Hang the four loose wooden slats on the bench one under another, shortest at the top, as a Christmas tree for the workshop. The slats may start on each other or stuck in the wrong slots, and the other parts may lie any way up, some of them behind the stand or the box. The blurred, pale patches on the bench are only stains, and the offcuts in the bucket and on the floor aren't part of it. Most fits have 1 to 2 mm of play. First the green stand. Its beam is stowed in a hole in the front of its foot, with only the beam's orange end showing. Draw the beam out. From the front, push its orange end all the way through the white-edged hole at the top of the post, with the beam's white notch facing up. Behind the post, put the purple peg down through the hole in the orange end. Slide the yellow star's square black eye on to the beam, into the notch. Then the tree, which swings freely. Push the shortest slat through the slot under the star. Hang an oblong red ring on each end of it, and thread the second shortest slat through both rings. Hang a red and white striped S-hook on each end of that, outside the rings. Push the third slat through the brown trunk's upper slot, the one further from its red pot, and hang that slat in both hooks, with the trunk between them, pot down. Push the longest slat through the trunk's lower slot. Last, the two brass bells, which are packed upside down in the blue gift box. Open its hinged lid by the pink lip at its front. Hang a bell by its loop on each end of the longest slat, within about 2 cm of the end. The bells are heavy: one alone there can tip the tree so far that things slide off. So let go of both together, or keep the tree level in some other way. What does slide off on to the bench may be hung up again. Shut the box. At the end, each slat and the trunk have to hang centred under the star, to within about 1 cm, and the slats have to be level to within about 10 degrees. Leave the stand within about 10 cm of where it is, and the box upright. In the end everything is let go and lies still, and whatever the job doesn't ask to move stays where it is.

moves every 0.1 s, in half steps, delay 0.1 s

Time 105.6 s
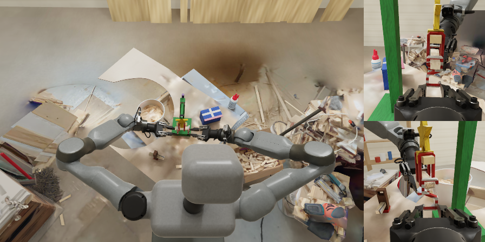C562 R508787390409534522524501597030e639711325 L492789389595531500500497400030e383716327

R493502504500484500490
R494502502500484500490
R494500502500484500490
R494500502502486499490
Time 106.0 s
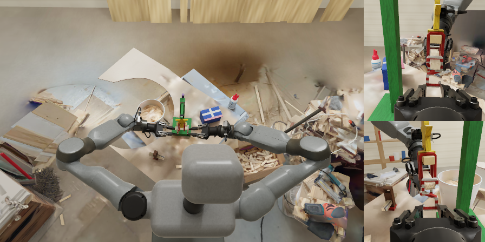C562 R507787390407534511512501599030e636711330 L492789389595531500500497400030e383716327

R494500502502486499490
R494500500500484500490
R494500502500484500490
R495500504500492500490
